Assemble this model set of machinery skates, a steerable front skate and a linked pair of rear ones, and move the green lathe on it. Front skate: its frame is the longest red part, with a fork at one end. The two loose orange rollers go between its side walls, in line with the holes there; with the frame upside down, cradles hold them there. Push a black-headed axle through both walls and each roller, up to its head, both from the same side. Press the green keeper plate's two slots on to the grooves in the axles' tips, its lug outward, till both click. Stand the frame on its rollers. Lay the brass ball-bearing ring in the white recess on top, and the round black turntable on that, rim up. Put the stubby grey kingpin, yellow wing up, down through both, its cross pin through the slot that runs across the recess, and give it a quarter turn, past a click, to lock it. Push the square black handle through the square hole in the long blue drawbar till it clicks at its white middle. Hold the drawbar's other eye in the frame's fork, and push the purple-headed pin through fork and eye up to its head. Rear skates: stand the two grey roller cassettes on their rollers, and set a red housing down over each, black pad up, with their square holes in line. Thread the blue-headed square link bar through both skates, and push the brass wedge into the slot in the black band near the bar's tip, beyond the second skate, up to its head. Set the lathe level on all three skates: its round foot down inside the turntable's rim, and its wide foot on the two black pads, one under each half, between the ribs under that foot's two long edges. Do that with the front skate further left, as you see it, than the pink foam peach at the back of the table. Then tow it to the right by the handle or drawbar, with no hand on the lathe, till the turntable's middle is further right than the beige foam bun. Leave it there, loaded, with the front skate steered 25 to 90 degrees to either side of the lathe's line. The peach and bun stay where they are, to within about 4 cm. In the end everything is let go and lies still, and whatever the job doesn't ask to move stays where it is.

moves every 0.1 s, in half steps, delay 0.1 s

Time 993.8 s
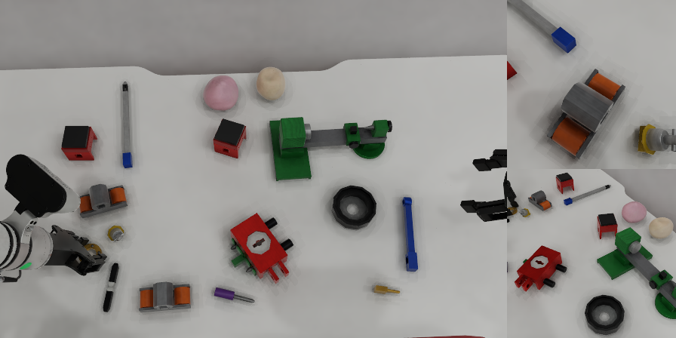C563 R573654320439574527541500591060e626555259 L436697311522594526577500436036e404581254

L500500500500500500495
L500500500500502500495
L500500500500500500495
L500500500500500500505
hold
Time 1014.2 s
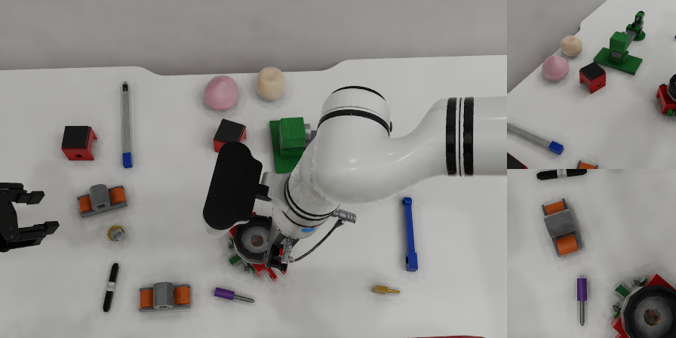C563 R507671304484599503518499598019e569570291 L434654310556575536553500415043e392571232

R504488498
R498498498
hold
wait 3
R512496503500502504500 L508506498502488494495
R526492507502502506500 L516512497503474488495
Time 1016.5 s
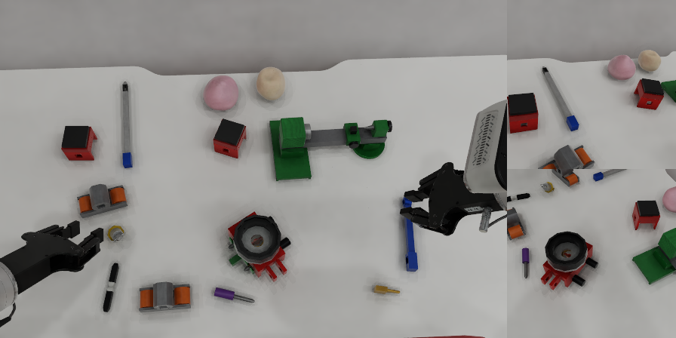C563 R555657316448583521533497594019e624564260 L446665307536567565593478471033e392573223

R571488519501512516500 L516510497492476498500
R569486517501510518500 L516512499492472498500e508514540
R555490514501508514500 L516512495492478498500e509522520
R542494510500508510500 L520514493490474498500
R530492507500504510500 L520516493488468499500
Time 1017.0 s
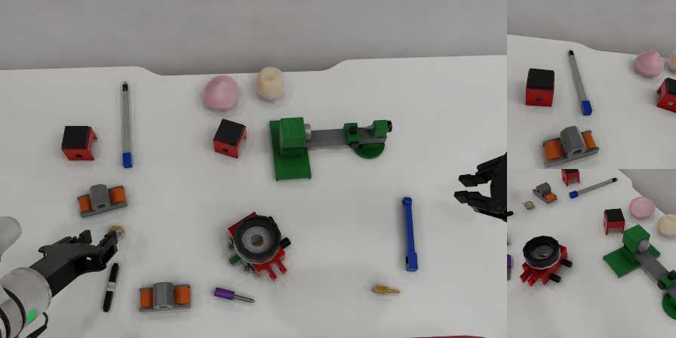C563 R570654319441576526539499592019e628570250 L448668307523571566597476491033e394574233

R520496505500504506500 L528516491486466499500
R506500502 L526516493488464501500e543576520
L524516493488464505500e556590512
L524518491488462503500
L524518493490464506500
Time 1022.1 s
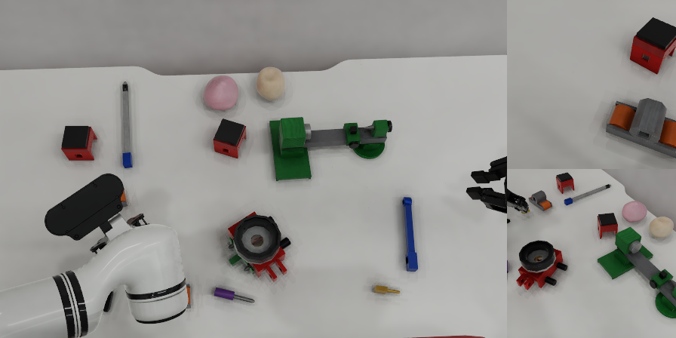C563 R573654320439574527541500591019e628571249 L447691317465583544579501561018e432602260

L520488499488534495490
L518490499488536495490
L518490499490534496490
L520492497492536496490
L522494497494536496490
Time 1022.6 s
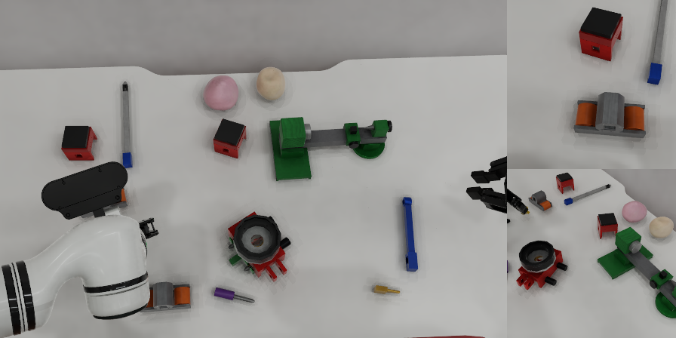C563 R573654320439574527541500591019e628571249 L452689317481588543594503534018e423595262

L520494497494536496490
L520496495494536496490
L520494497496536496490
L522494497498538496490
L522494499500538496490
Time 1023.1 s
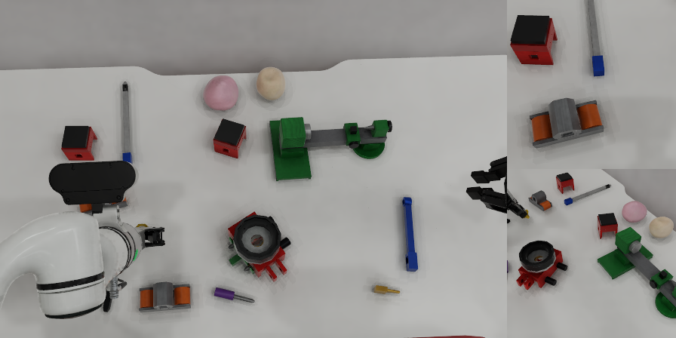C563 R573654320439574527541500591019e628571249 L458688315499590543600501501018e416588262

L520494497500536496490e476482489
L520494495502536496490e477486487
L520496495502534494490
L520496495504536494490
L518496499506536494490
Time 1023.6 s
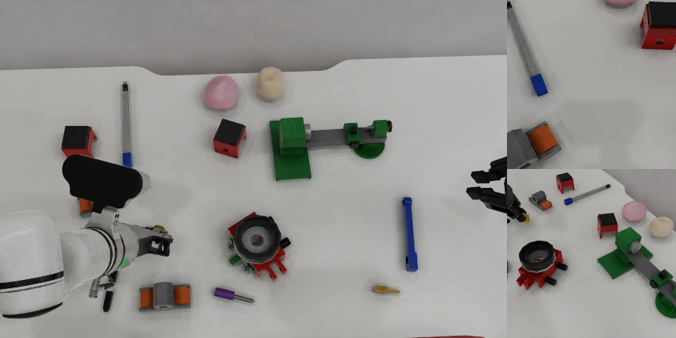C563 R573654320439574527541500591019e628571249 L464687314517590541594497467018e410583261

L518496497508536496490
L518498497508536496490e488494489
L520498497510536494490e490498490
L518498499510530492490
L518504497512534495490
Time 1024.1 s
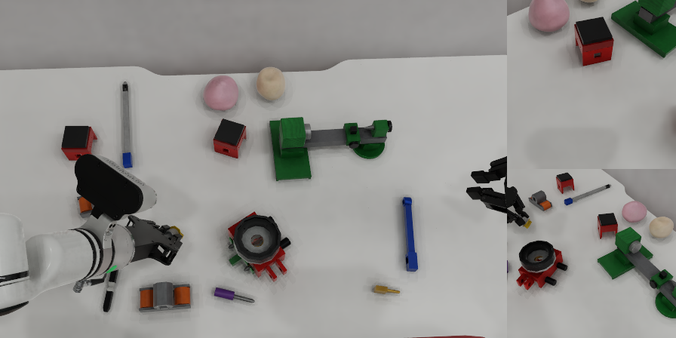C563 R573654320439574527541500591019e628571249 L470686313536585540577498436018e408579260

L518506499512532497490
L510504498508520498490
L506506498502508498490
L502512500
L500516500
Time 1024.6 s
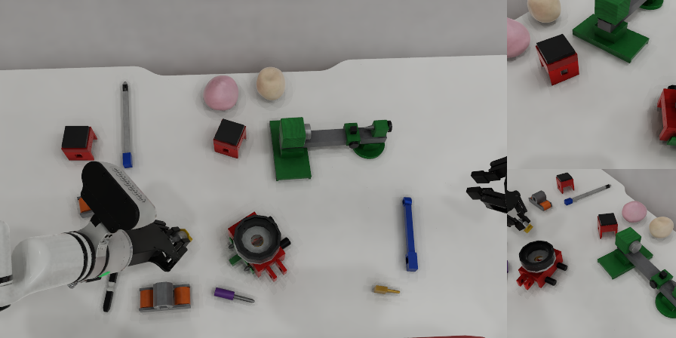C563 R573654320439574527541500591019e628571249 L473687313543582538566500425018e408579261

L502516498502502500490
L502512498
L502504500
hold
hold
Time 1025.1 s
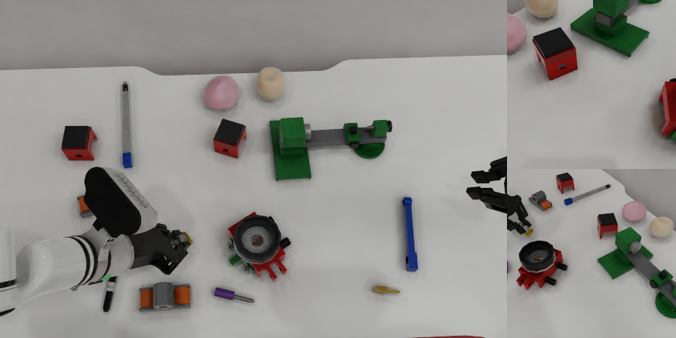C563 R573654320439574527541500591019e628571249 L473690313544581538565501424018e409581261

hold
L502508500
L502516500
L500520500
L500514498
L500514496
L500514496
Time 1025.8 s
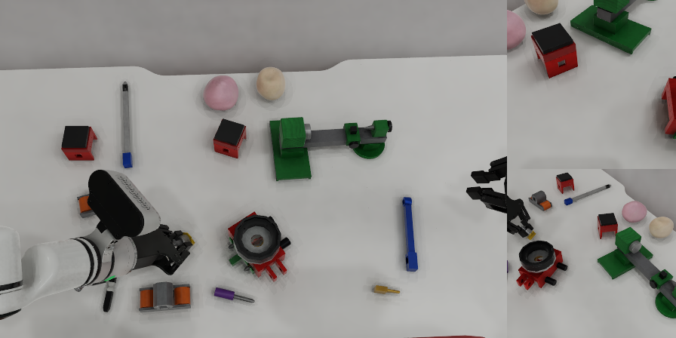C563 R573654320439574527541500591019e628571249 L473693313544581539565501424018e411584260

L498512498
L498512496
L498514498
L500510496
L498506496
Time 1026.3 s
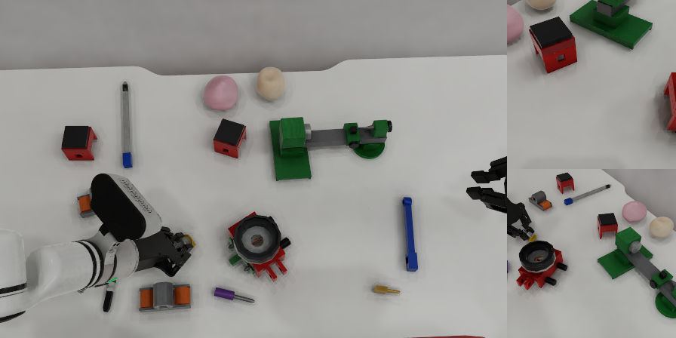C563 R573654320439574527541500591019e628571249 L473695314544581539565501424018e412585260

L500502496
L500502498
L500502498498500500514
L500502498500500500507
L500500500500500500505
hold
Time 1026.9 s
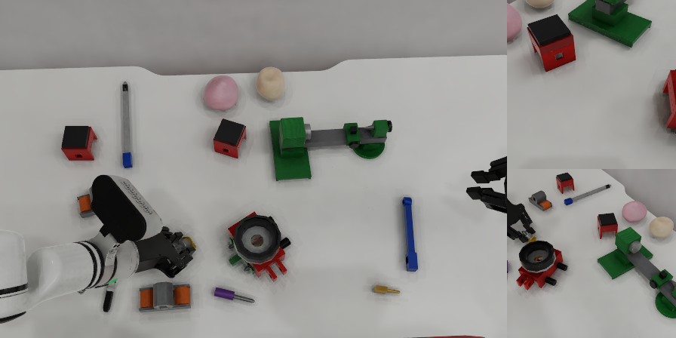C563 R573654320439574527541500591019e628571249 L473696313544581538565501424026e412586260

hold
hold
hold
L494492496
L488482491
L481474487
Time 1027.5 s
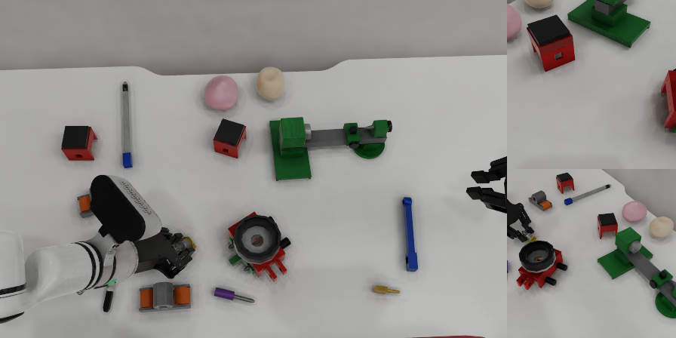C563 R573654320439574527541500591019e628571249 L473695312544581538565500424025e411584260

L479468485
L469466477
L461464470
L455466466
L457468468
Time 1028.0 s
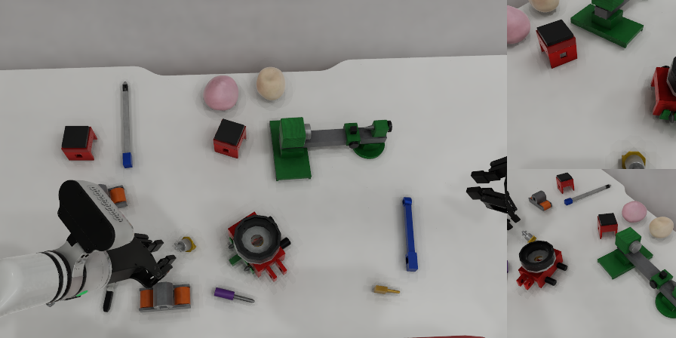C563 R573654320439574527541500591019e628571249 L466687307544581538565500424025e403578255

L475482481
L490492496
hold
hold
hold
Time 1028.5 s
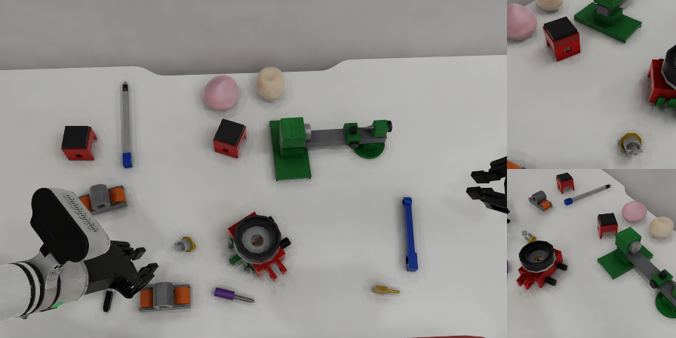C563 R573654320439574527541500591019e628571248 L462683303544582538566500424025e399573250

hold
R484504499500510504515 L500486502
R466506497500522508515 L500472500
R450512488497528512510 L482458507514500499500
R443512485495532514500 L465450512526500497500
R444512488493530514500 L446454508524498497500
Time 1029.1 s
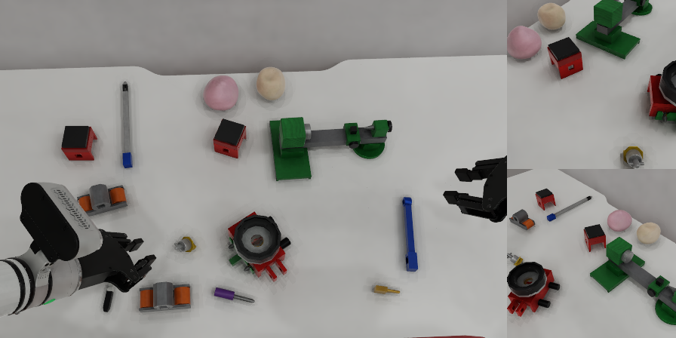C563 R565655320439571537556505583034e629572244 L460676305545578543564505424025e396571247

R448510488493526514500 L444454508520500497500
R460508492495520512500 L448460510516502499500
R460508490495518512500 L446462510508504498500
R458510492493522514500 L445458512502508498500
R456508490493520512500 L445458516500508500500
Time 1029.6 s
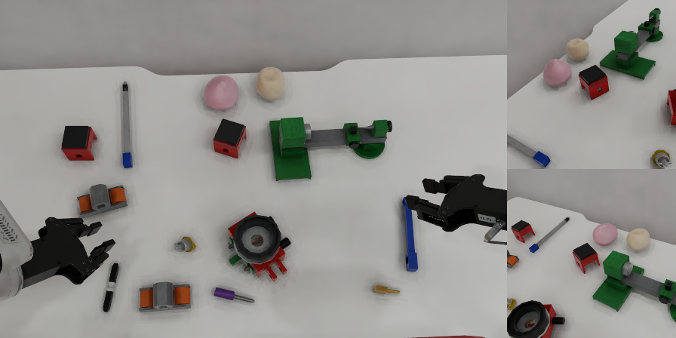C563 R554657318441566546572518567034e629573243 L448665307549570552563513423025e392566235

R452508492491520514500e490486548 L445456516492512498500
R450508492489522516500 L443456514484514497500
R464508492489518514500 L453464516488512501500
R456506490487518513500 L471474511490512502500
R448510494483524519500 L478480503488512499500e507498518
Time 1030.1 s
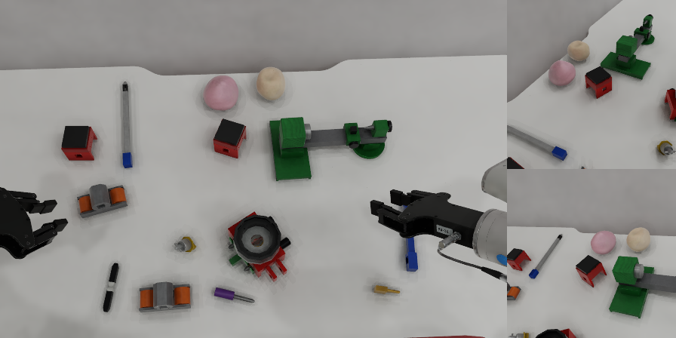C563 R544659316442563552580533550034e626573253 L437655310555573541556504417025e393552245

R435510487481524521500e473536531 L482488507494506500500e500508500
R437512487479526521500 L492498504
R436510489477526521500 L500504496
R438510489475524521500
R438510489475522521500e470546509
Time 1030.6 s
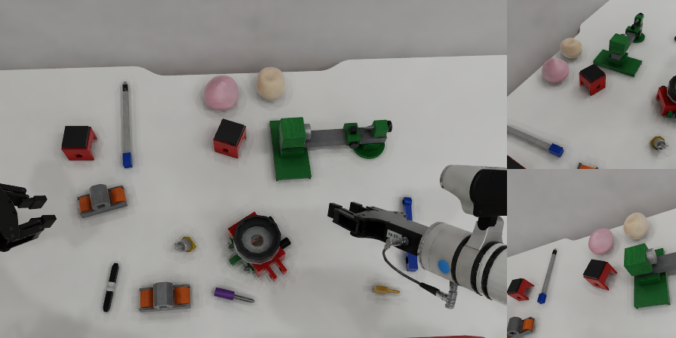C563 R528662314443562554580556520034e618582261 L434653311557574536553501415025e394552246

R438510489473522519500e468550501 Le493514484
R442510491471524521500 Le493516482
R444508492471524519500 L496502498
R446508494471522517500
R444508494471522515500
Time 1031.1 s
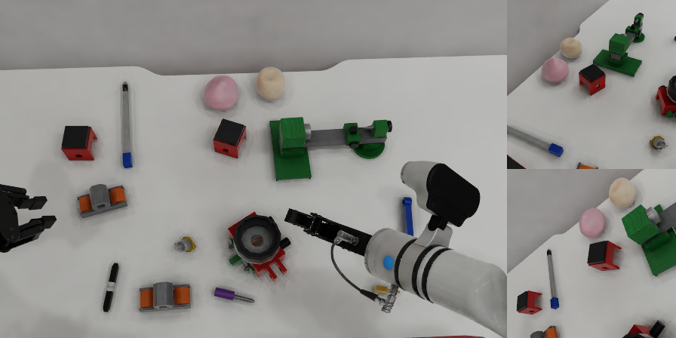C563 R515665311443566550572569491034e610590264 L434653310557574536553501415025e393553245

R446510494471522515500
R446508494469520515500e457522518
R450508494467520513500
R450506496468520511500 Le496510490
R450508494468518511500 Le496510490
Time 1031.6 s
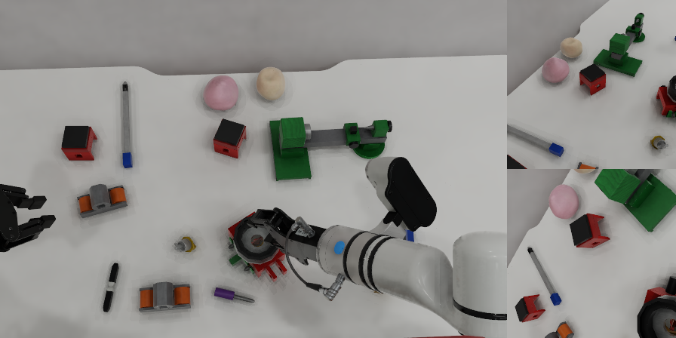C563 R502667309443572541558570458034e599595269 L434653311557574536553500415025e393554244

R452508496468518509500
R452508496468520509500
R452506496468520507500e451502520
R454508494466518505500
R456508496466518505500
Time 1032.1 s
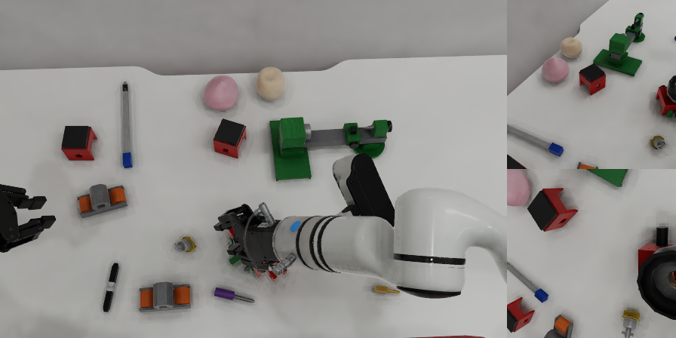C563 R490670307444578528544556430034e588594276 L434653310557574536553501415025e393555243

R474504501480510503500
R478506501484508503500
R476508501480512501500
R474506501480512501500
R484504501488506501500
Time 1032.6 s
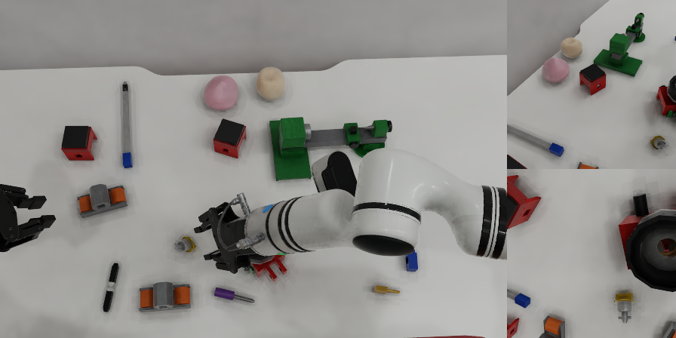C563 R483672306445582517534541415034e579593280 L434653311557574536553501415025e392555243

R490508502494504500500
R490508504
R488510501498502502500
R490510504496502502500
R490512502
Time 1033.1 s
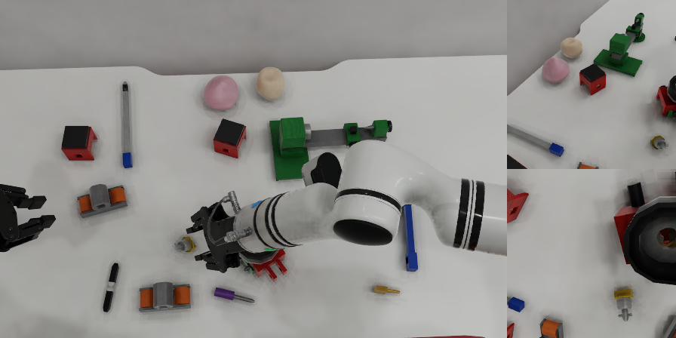C563 R480675306445582514531536412034e575593280 L434653311557574536553501415025e392555243

R492506504
R496500502
hold
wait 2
R494516508
R489534512
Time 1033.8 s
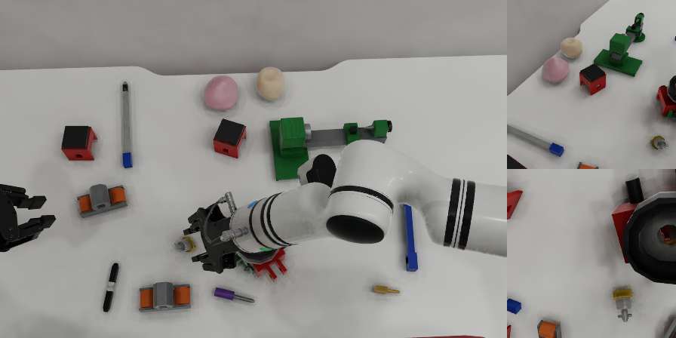C563 R479676307445582514531536412034e573594280 L434653311557574536553501415025e392555243

R487554515
R485558515
R491542512
R488532505
R484530507e462500496
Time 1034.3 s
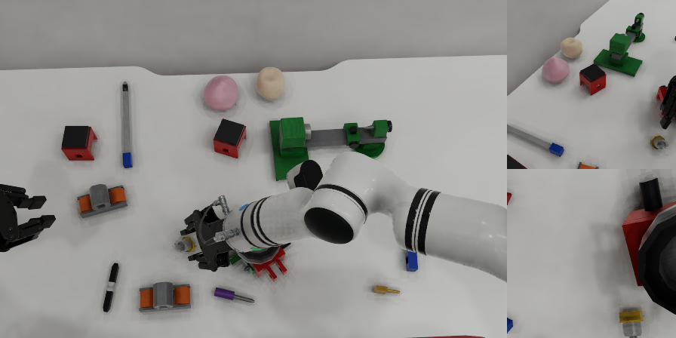C563 R476687310445582514531536412034e565597278 L434653311557574536553501415025e392555243

R484528505e462498496
R494518506
R494514502
R492514502
R490514502
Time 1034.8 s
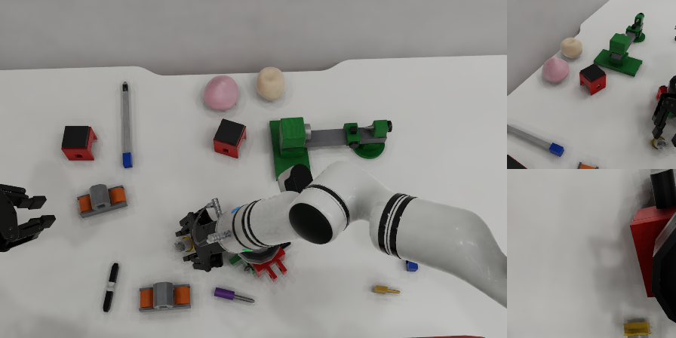C563 R473692311445582514531536412034e558597276 L434653311557574536553501415025e392555243

R494510502
R492508502
R492510502
R492510502
R496506502500502498488e484492501
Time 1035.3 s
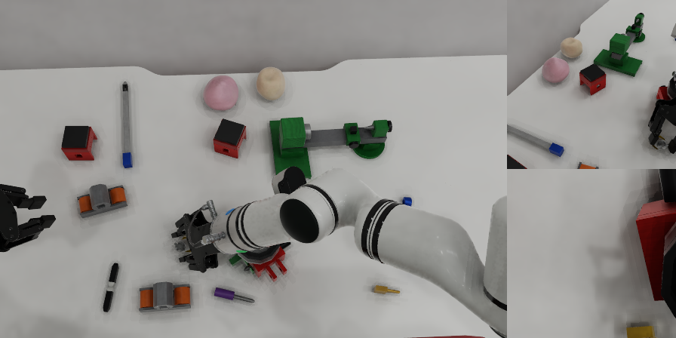C563 R471695312445582514531536412034e554598274 L434653311557574536553501415025e392555243

R496504500500502498488e490492504
R500502500502498498471
R502502502500498500477
R500502500500500500483
R500502500498502500483
